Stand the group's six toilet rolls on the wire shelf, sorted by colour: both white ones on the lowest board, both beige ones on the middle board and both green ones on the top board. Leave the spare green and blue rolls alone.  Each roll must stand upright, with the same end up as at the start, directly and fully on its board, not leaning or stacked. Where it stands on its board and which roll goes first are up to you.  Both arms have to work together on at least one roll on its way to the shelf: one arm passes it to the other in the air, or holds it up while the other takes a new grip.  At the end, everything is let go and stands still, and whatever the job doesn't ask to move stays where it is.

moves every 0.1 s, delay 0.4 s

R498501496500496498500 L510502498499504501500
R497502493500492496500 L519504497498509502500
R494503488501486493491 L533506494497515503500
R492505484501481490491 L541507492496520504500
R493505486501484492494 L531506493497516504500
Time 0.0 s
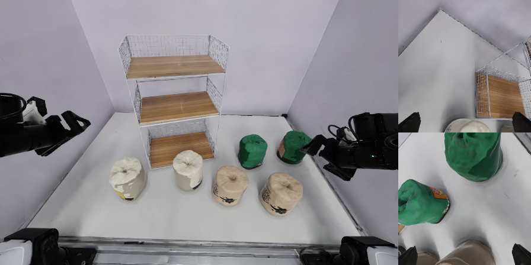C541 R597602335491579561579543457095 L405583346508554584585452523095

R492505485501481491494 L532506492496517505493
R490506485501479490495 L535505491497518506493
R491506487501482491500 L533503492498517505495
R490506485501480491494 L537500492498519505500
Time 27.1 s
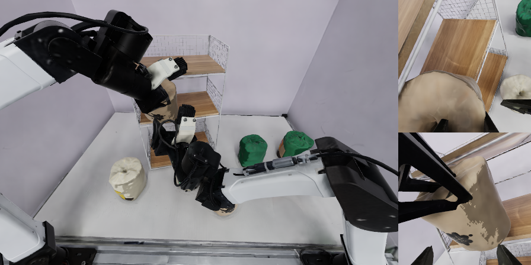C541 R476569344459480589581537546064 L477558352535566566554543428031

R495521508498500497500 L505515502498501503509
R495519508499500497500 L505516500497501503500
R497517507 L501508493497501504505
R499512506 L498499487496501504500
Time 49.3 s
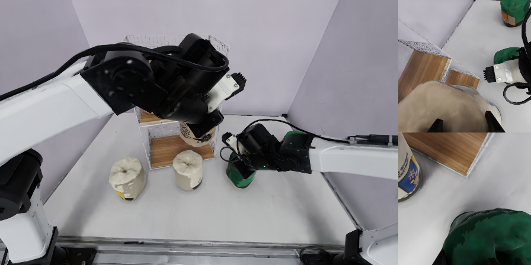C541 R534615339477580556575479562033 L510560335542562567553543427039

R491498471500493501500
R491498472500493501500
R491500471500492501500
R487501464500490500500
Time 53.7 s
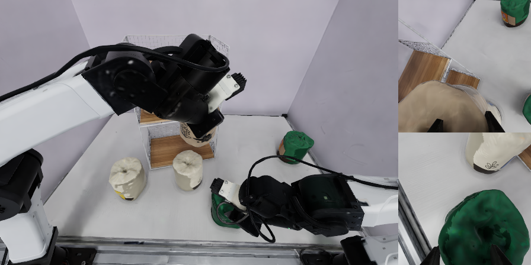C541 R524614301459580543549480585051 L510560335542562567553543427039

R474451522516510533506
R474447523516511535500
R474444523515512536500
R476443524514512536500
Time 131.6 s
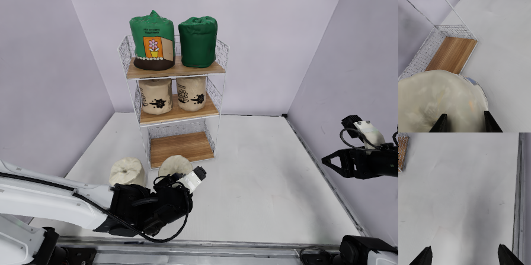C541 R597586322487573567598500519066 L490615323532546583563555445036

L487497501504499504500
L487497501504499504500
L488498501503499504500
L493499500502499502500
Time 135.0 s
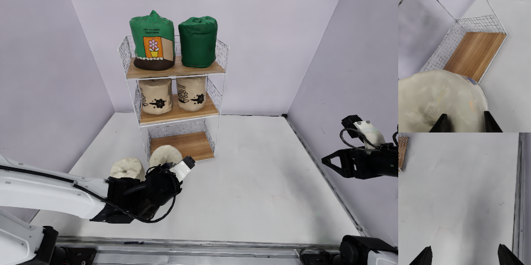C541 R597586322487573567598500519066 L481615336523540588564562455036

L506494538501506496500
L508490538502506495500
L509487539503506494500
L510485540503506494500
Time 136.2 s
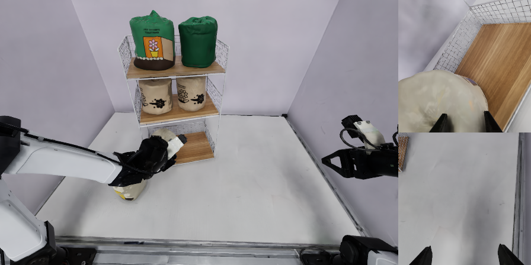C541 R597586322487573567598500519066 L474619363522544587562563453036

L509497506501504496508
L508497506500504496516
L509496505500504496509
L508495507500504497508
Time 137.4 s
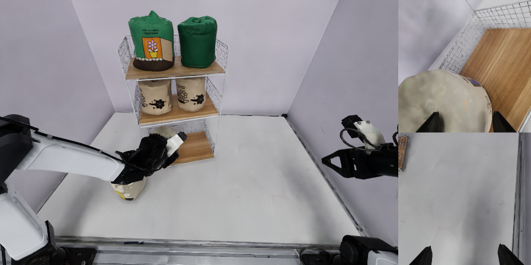C541 R597586322487573567598500519066 L474619366523541588564562454055

L504492492500504498500
L504496494500503498500
L505497495500503498500
L505497495500503498500
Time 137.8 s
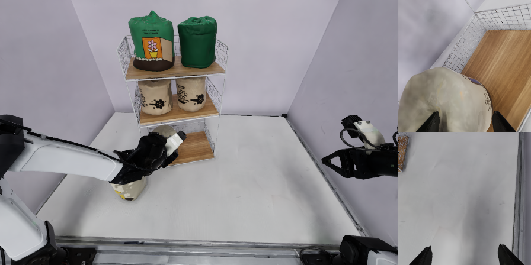C541 R597586322487573567598500519066 L473617366524541588564562454055

L505496495500503498500
L504496496500503498500
L504495498500502498500
L503496499
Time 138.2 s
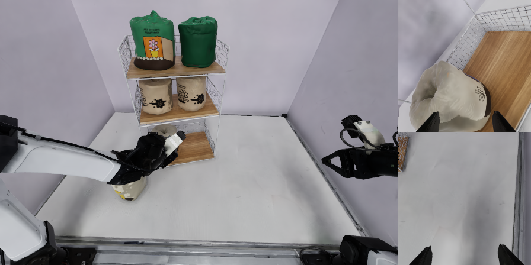C541 R597586322487573567598500519066 L473616365524541588563562454055

L503498499
L502499500
hold
hold
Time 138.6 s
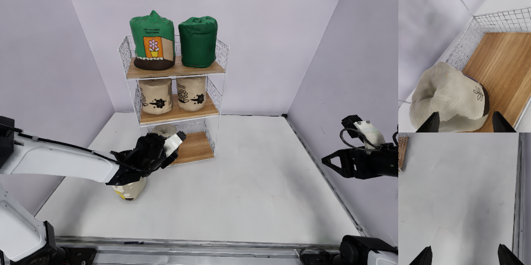C541 R597586322487573567598500519066 L474615364526540588563562453055

hold
hold
L500499486
L499499471
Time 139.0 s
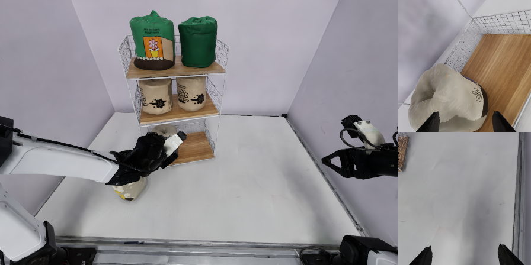C541 R597586322487573567598500519066 L474615363527541587563561452055

L498499471
L492501466498499500500
L487503468497497499500
L484507472496497500500
L477506476490499498500
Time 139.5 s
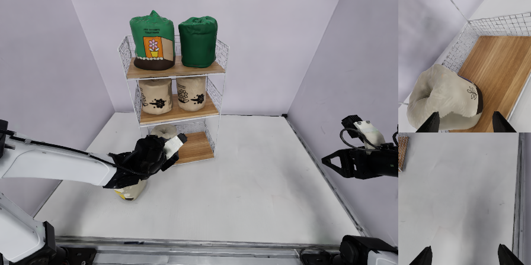C541 R597586322487573567598500519066 L476614358530541586562561450055

L469506483484500496500
L458508484478500493505
L453510484474500491505
L453515481471499491505
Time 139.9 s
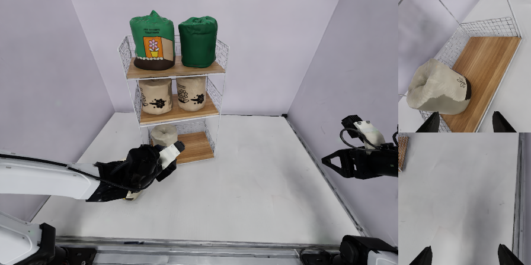C541 R597586322487573567598500519066 L475613348534541585562558447055

L454520478470499492500
L467524479474499495500
L468521478477498496500
L467516478479497496500
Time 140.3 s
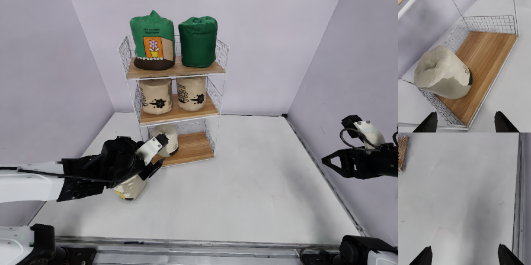C541 R597586322487573567598500519066 L464607345538548579568543441060

L460510478479496495500
L455506480481493496505
L457507479482493497505
L464508480483494499500
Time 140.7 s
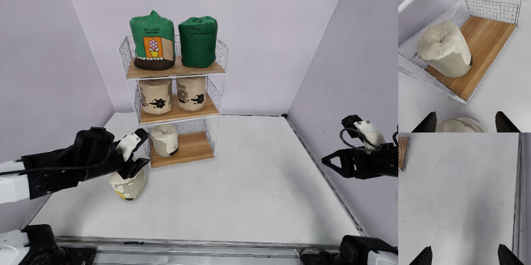C541 R597586322487573567598500519066 L452607341540559570573525437061

L470506483486495499500
L476505487487496499500
L480506489488497500500
L484505491489497500500
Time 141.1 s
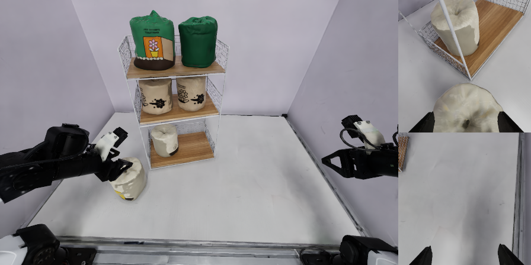C541 R597586322487573567598500519066 L438607336538566565580513441066

L488504493491498500500
L490503494493499500500
L491502496494500500500
L492501497495500501500
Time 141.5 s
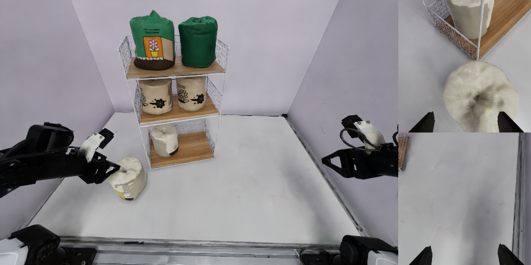C541 R597586322487573567598500519066 L429608333534572561585505447066

L492500498495500501500
L493500498495500500500
L494500499496500500500
L497500500497501500500
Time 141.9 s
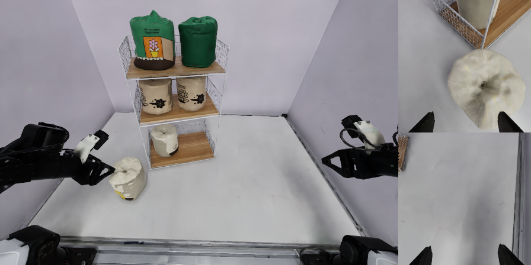C541 R597586322487573567598500519066 L425609331532575558587501450066

L501500500498502500500
hold
L501499502
L501499502
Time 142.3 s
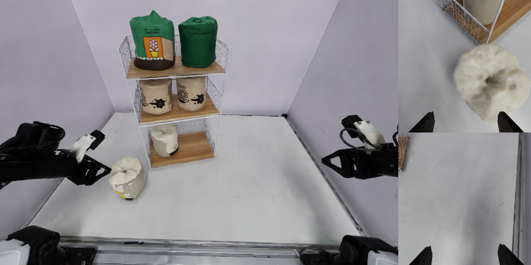C541 R597586322487573567598500519066 L422609330530577556588500453066

L501499502
hold
hold
hold
hold
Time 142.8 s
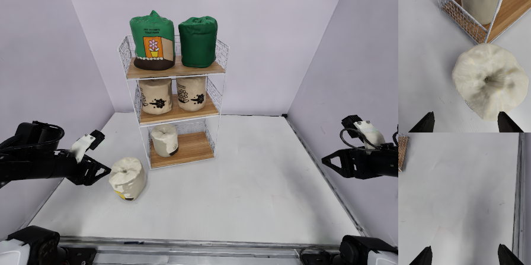C541 R597586322487573567598500519066 L423609330531577556587500452066

hold
hold
L502502508498500496500
L505504515495500492500
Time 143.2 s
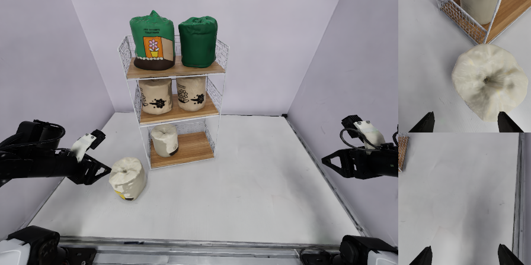C541 R597586322487573567598500519066 L423609330532577555587499451066

L509507523493500487500
L514506529494500484500
L515507525497501485500
L514507520501501488500
L512509514503501492500
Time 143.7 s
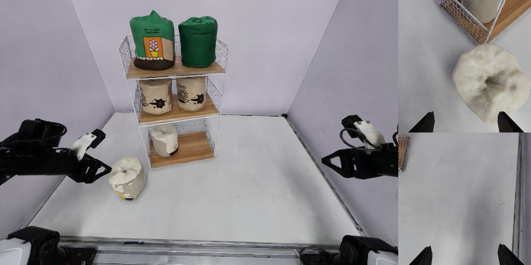C541 R597586322487573567598500519066 L422610332533579551588494452066

L510516510503500494500
L508524505500499496500
L508526504499499497500
L508522505
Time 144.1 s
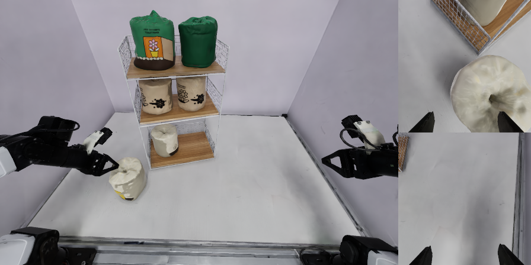C541 R597586322487573567598500519066 L425614338542579546586482452066

L509520506
L508516503
L506511502
L504507500501499499495
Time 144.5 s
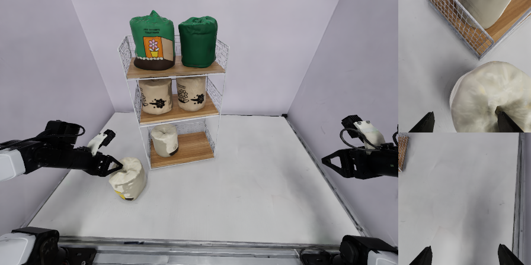C541 R597586322487573567598500519066 L426619341543577546586480453066

L502508498500499499495
L502509497499499499493
L502509496498499499493
L502507496498499500493
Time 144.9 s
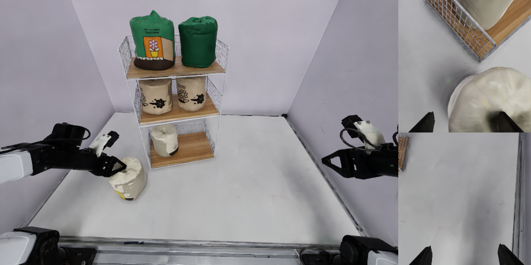C541 R597586322487573567598500519066 L428622343545576547585480452065

L501505497499499500493
L499505497499499501493
L498504498499499501493
L497503498499499501493
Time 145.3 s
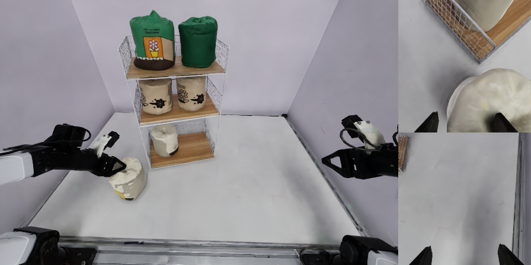C541 R597586322487573567598500519066 L428623343545575548585479452056

L496503498499499502493
L496503498499499502493
L497503498499499502493
L497503498499499502493
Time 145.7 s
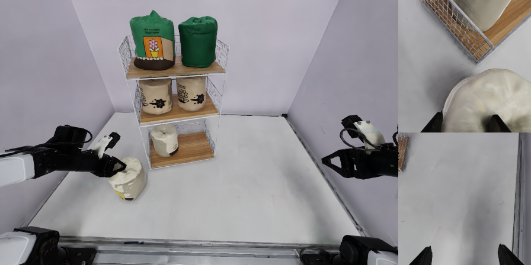C541 R597586322487573567598500519066 L430623342546575547585478452047

L497503499499500502493
L497503499499500502493
L498503499499500501495
L499503498499500501506
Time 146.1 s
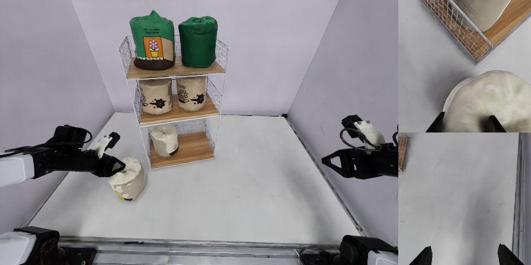C541 R597586322487573567598500519066 L430623342546575548585478452041

L499493498
L499483498
L499473498
L501464499
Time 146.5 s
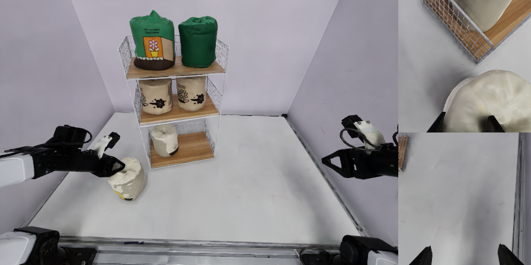C541 R597586322487573567598500519066 L429623342546575548585478452039

L504464503502502498500
L506466508505503497500
L507473509506503496500
L508477509506503496500
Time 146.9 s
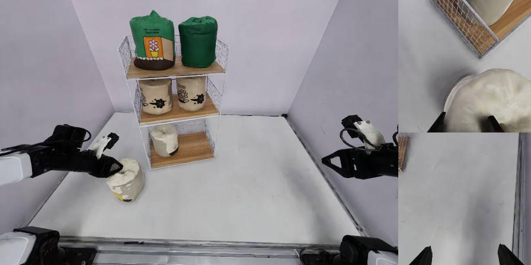C541 R597586322487573567598500519066 L427623340542579545587479455039

L509476511508503495500
L509474512509503495500
L509476512508503495500
L509480509507503495500
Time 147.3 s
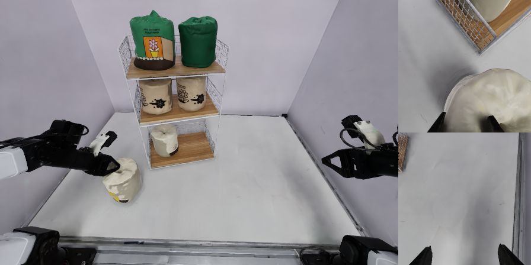C541 R597586322487573567598500519066 L426620339540581543588479457039

L508488506505503496500
L505495502502502497500
L503499501
hold
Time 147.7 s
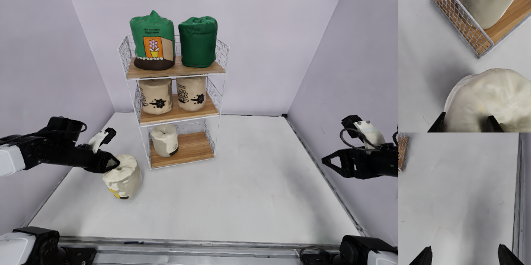C541 R597586322487573567598500519066 L427617340541580545588480456039

hold
hold
L499502500
L499502499
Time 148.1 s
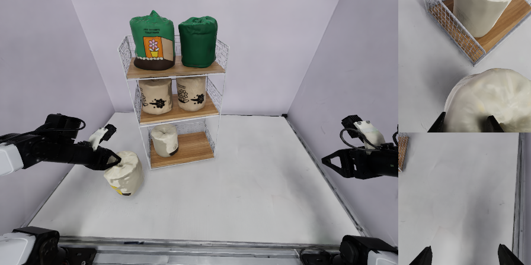C541 R597586322487573567598500519066 L429614342545576547586478453039

L499502499
L499502499
L499502499
L499502499
L499502499
L500502499
L500502499
L499502499
L499502499
L499502499
L500502499
hold
R493500499500496499500 L508501497501504501500
R486501498500492499500 L515499495503508502500
R476502496500486499500 L528498492505515503500
R468503494500481499500 L537496490507520504500
R465503493500478498500 L542494490508522504500
R463504492500477498500 L543493492508522504500
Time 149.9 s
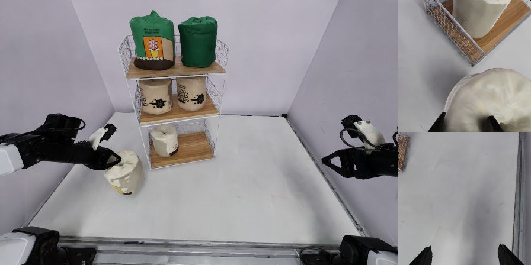C541 R596586321487573567598500520066 L430614342546576547585479452038

R472504494500482498500 L532493498507516503500
R473505495500483498500 L532489502507515503500
R473506496499483498500 L535486503507515503500
R473506496499483498500 L536486503506515502500
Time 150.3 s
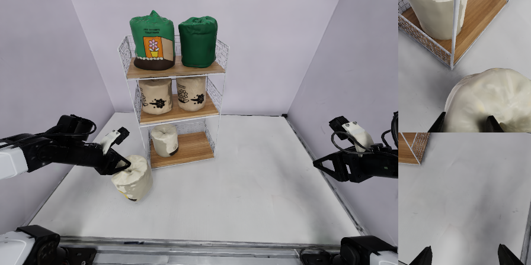C541 R588586320475573563593499537066 L441614336553575539573482434038

R471506496500482498500 L541488500504516502500
R471504496501482499500 L540491500502515502500
R470503496501482499500 L542491499501515502500
R470504495501482499500 L545491497500516502500
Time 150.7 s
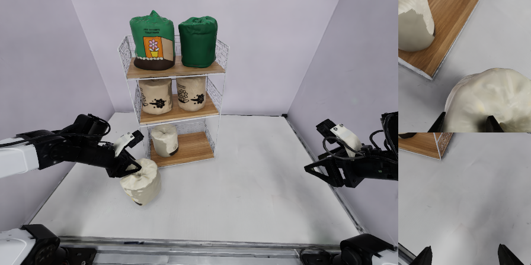C541 R579587318466574558585498553066 L452613334557576530560486421038

R468504495501482499500 L544492494498516503500
R467503494501481499500 L545493492497516503500
R475502496502486500500 L532495492497512502500
R476501496502487500500 L531496490496512501500
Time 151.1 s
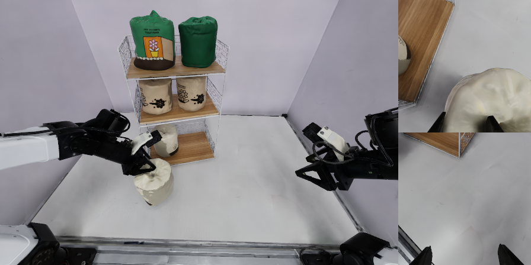C541 R572588316458575551575497566066 L465611333560577521546487412038

R474499495503486500500 L533496489495512501500
R468500493502483500500 L543494488495515501500
R474501495502486499500 L537494488496513501500
R473499496503486500500 L535496487495513501500
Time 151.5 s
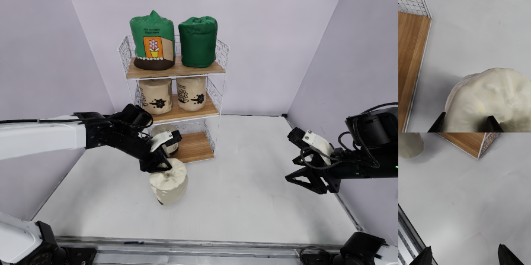C541 R564589314452577543564496577066 L478610332560579511533487407038

R471496494504485501500 L534496486495512501500
R466495492505483501500 L541495486495514500500
R472494494505486501500 L533496486495511500500
R470493495505486501500 L532497484495512500500
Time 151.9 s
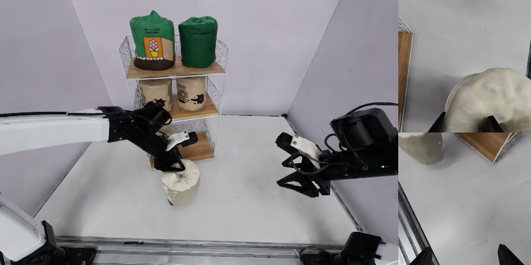C541 R557592312449578536553496585066 L490610331560580502522485404038

R468491496506486502500 L533496484495511500500
R462491494507484502500 L541494484495513499500
R469491495506487502500 L534496485496511499500
R465491494507487502500 L517498486496508500500
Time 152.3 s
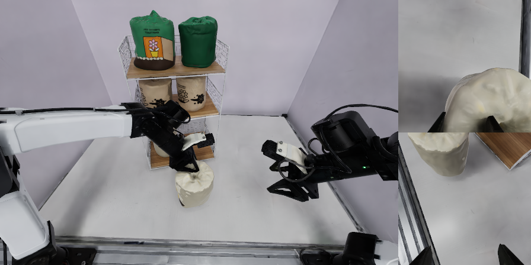C541 R549594310446579528541495591066 L501609329560580493511483402038

R461491494508486502500 L502499488496504501500
R456492492509484502500 L497496492496502501500
R466493495508488502500 L499495494497502500500
R472493498508491502500 L499494494497502500500
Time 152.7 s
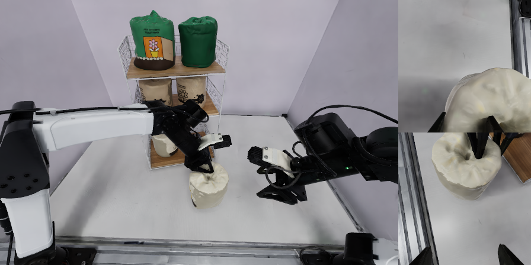C541 R541595307444580522528493596066 L513609327560579486501482402038

R475492499507492503500 L500494494497502499500
R473492498507492503500 L500495495
R474494498506493502500 L500498497
R478493498506494502500 L500499498
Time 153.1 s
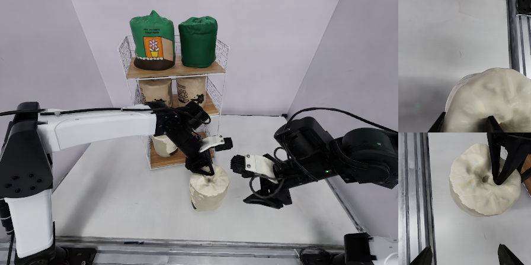C541 R531596304443580517515489598066 L513610326558580484500480402038

R480491499506495503500
R483491499505495503500
R483492499505495503500
R483492498504495503500
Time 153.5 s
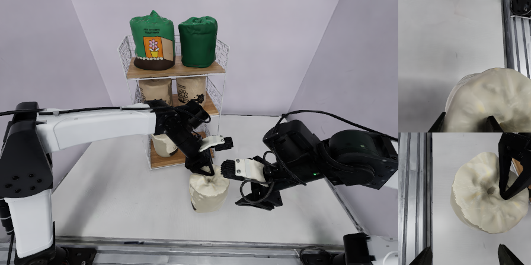C541 R525598304443580517509486599066 L513608324559579482499478402038

R483492498504495503500
R486492498504496503500
R489490499504497503500
R491490499503497503500
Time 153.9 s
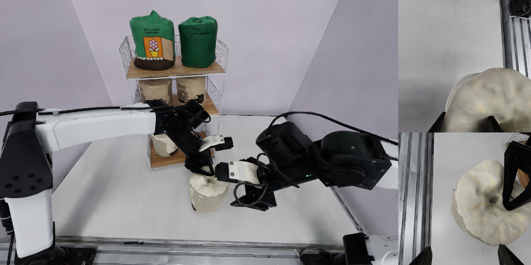C541 R522598303442580517506484598066 L513608324559579481498478402038

R492490499503498503500
R492491499502498503500
R493491499502498503500
R494492500502498502500
